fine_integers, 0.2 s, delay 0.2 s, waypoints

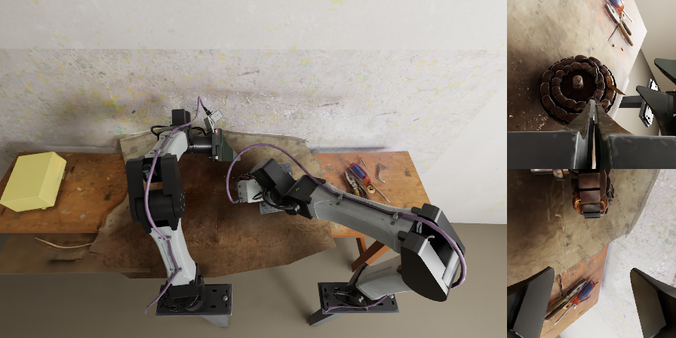R 299 -29 147, 66 14 -74, 74 7 67, 82. L 399 112 150, 23 -92 -33, -55 -40 73, 0. Camera -122 47 834, 57 1 -82, -1 -100 -2
29867,-2933,14664,17054,19402,8041,8226,39902,11240,14993,19126,-4255,6189,0

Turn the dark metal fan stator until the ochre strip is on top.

29786,-3015,14627,16989,19363,7978,8266,40479,11337,14887,19033,-4383,6670,0
